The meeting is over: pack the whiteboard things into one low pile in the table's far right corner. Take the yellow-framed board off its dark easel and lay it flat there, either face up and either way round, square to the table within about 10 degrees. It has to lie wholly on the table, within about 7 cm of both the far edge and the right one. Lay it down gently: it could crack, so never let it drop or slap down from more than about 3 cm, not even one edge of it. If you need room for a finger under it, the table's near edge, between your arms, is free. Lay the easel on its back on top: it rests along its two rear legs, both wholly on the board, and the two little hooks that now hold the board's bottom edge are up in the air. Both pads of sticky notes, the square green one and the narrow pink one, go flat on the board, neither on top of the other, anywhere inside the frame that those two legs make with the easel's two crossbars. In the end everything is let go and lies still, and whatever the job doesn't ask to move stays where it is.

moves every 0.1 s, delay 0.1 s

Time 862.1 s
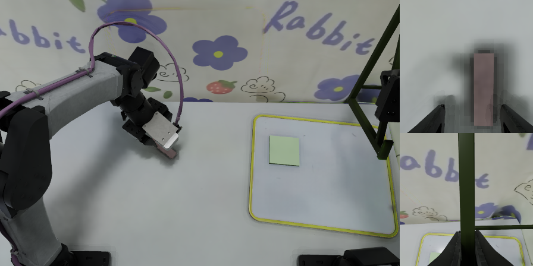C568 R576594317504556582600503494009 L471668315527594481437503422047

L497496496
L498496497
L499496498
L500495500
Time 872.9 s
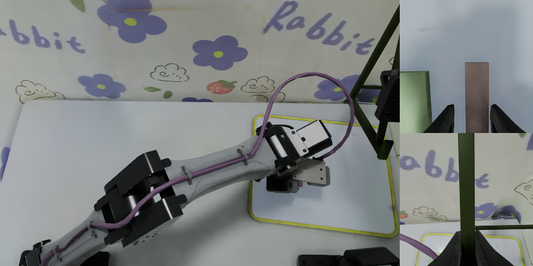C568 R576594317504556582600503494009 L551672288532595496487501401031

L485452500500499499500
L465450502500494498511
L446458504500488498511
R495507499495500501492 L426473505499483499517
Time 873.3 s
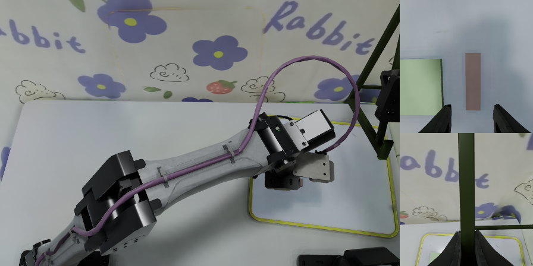C568 R576594317504556582600503494009 L542656287534594498490502400041

R490513497489500502492 L426480509500479496512
R483522494481500502492 L428483512501477494518
R479528490475500503492 L431482513502477493512
R478534486471501503492 L432480513503477493518
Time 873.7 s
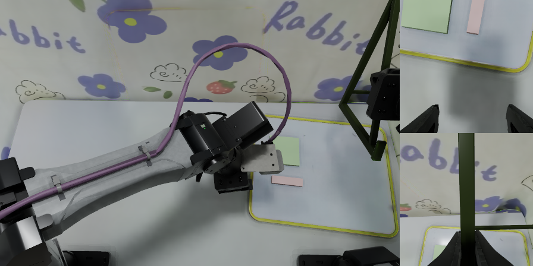C568 R570598318500567575600504496009 L515648288537593505512501401064

R479538482469503503492 L431480512502477494513
R477539480468503503492 L433483511502478495516
R477538478467503502492 L435487510501479496510
R476536477467503502492 L449494506499484498510
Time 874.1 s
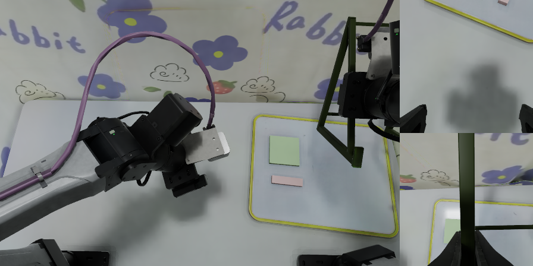C568 R562609316498585553600506494009 L492639292543589518535503406084

R474535475466503502492 L461499503498488500505
R472535473466503502492 L479506500497493502500
R472535472465504502492 L489510497496497503500
R471537471465504501492 L495511497496498503500
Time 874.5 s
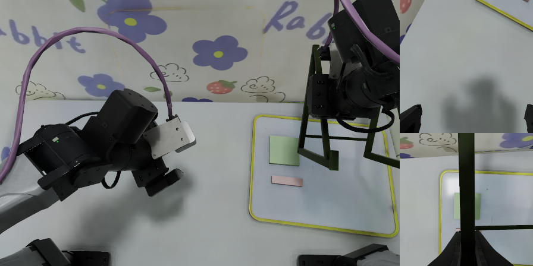C568 R553620314497597526600506492009 L484636293543587524543503410089

R471538471465504501492 L496511498496499503500
R469542470465504501492 L497510499496499502500
R468544470465504501492 L497510499496499502500
R474543472469504501492 L498510499497499502500
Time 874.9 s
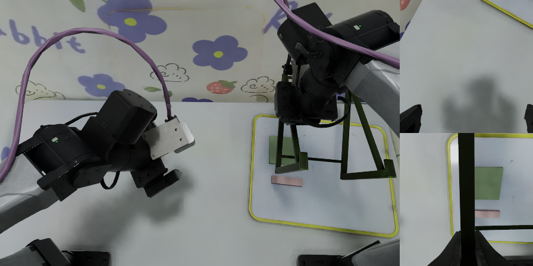C568 R542634311495600497599504488009 L483636293542588523544503410089

R479540475474503501492 L499509498497499502500
R489532479482503500492 L500507499
R496529481487502500492 L501503499
R500520482489502499492
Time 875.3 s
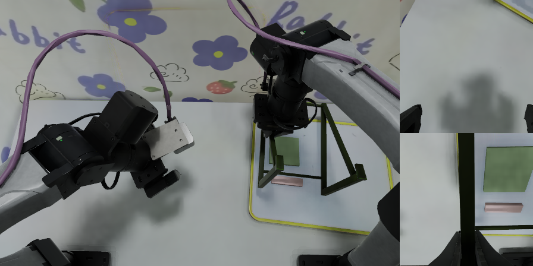C568 R536645309493598483599505486009 L482638293540589522545501411089

R502513484491501498492
R502507485491501498492
R503505483491501497492
R504505482490501497492
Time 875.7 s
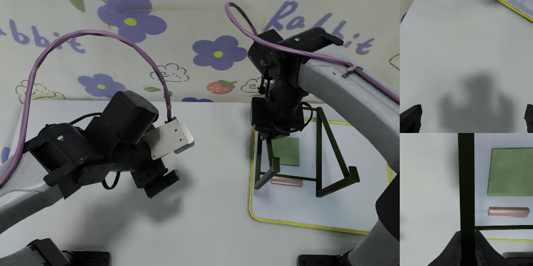C568 R536647310492598483599506486009 L482639293540589522545501411089

R505505481490501497492
R505504482490501497492
R505502484492500497492
R503500490495500498492
